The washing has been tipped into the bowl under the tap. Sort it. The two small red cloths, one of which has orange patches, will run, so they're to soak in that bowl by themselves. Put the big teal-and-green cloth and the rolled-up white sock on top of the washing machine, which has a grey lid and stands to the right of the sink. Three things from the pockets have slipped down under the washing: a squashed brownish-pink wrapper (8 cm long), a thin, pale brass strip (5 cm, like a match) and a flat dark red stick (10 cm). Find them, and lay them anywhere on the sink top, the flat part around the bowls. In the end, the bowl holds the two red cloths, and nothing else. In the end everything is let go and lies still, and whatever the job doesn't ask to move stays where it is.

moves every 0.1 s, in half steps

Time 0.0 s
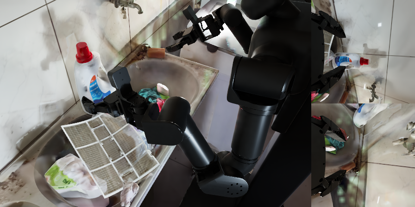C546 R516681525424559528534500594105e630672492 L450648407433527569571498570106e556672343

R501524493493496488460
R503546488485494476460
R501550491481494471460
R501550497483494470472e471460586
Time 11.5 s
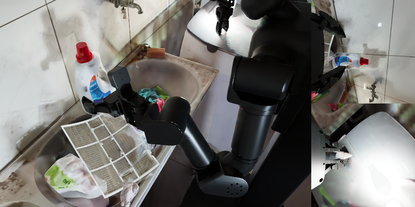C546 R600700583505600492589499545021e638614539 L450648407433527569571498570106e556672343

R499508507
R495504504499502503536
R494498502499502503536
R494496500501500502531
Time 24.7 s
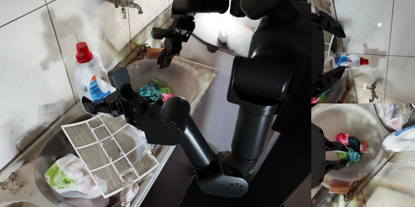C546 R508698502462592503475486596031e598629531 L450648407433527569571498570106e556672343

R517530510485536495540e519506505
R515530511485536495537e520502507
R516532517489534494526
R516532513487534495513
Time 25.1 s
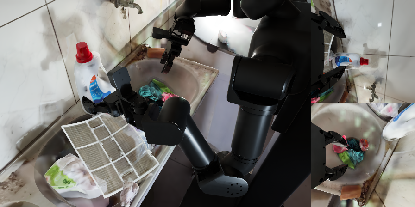C546 R510703504465594503496495600070e601631531 L450648407433527569571498570106e556672343

R519532509485534495500
R518530512485536495500
R517530510487536495500
R517530510487534495500
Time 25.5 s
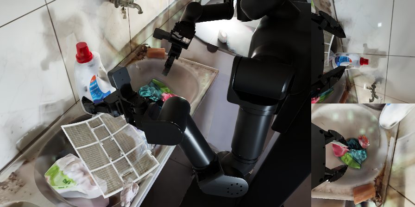C546 R513708505468595501521506598074e606635531 L450648407433527569571498570106e556672343

R517530510487534495500
R515530511487534495500
R515530509485534495500
R515528509485536495500
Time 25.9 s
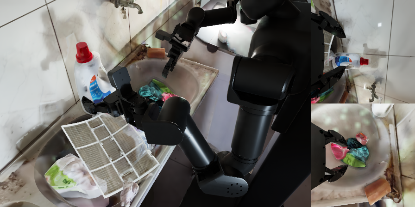C546 R516714507471596498547515587074e611639530 L450648407433527569571498570106e556672343

R513528510487536495500
R513538510488532497500
R511548511488530497500
R509556511490526496500e511532480
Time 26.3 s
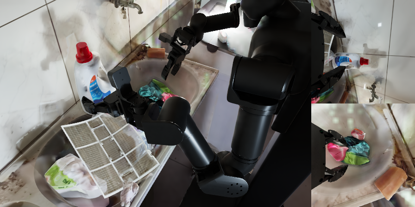C546 R518722509473596497565521573074e615642528 L450648407433527569571498570106e556672343

R501552508490522498500e504532479
R499544503490518498500
R500526504495510498500
R497520503497508499500
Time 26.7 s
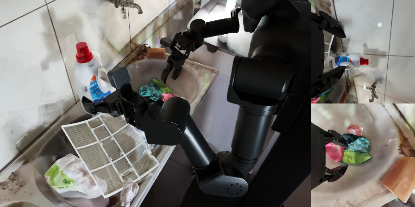C546 R519729510474596495572523565074e615647526 L450648407433527569571498570106e556672343

R496520502497510499500
R498522501496510500500
R498518501496508500500
R497516503497506499500
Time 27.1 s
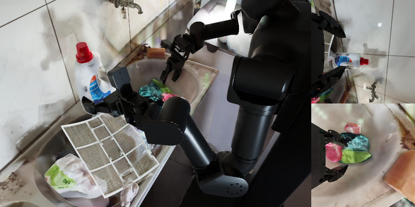C546 R518733511475597494576524560074e615648524 L450648407433527569571498570106e556672343

R496516502497506499500
R496516502497508499500
R498516501497506499500
R497508499
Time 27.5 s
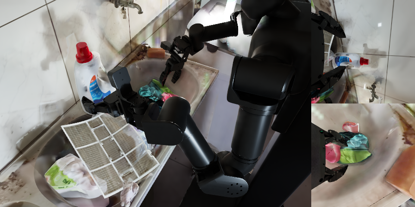C546 R518736511475597494578524557074e614649523 L450648407433527569571498570106e556672343

hold
hold
hold
R499506498501500497506
R499512498501500493506
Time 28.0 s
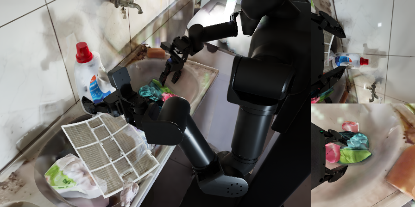C546 R518736511476597494579524557075e613649523 L450648407433527569571498570106e556672343

R499512498501498493505
R497512499501498493500
R501514502503498492500
R500510500504500494500
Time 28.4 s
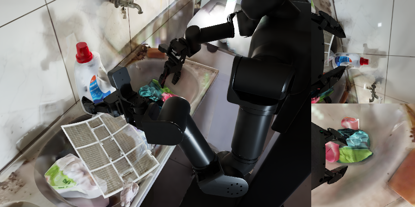C546 R518739511481598495579518558079e609650522 L450648407433527569571498570106e556672343

R500510500503500492500
R500512500503498492500
R497510499503498492500
R498512501502498495500
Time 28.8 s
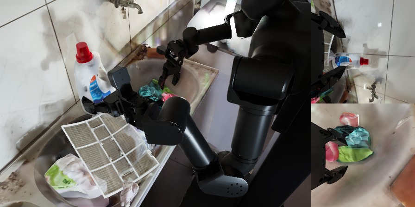C546 R518741511486599497580513559079e606650520 L450648407433527569571498570106e556672343

R497512499502500495500
R499512503
R497512499
R499512503
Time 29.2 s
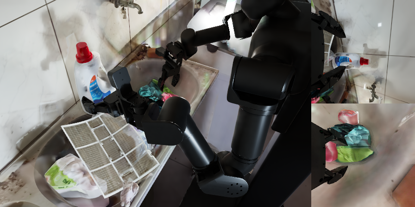C546 R518744510489599497580511559079e603651519 L450648407433527569571498570106e556672343

R498510501
R498508501
R497506499
R497506499
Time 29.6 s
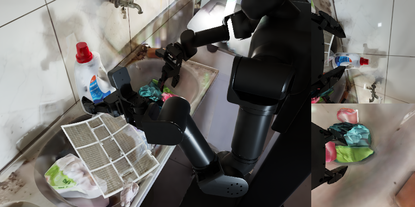C546 R518746510489599497580511559079e602651518 L450648407433527569571498570106e556672343

R498506501
R498506501
R498506501
R498506501
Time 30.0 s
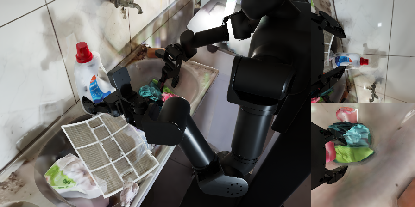C546 R517747511489599497580511559080e602651518 L450648407433527569571498570106e556672343

R498506501
R499506498
R499506498
R499508498
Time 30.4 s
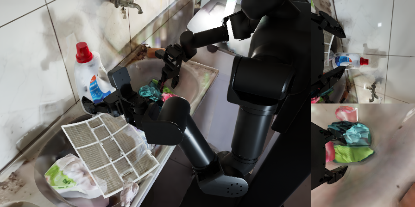C546 R517748511489599498580511559080e601652518 L450648407433527569571498570106e556672343

R500500500
R500500500
hold
hold
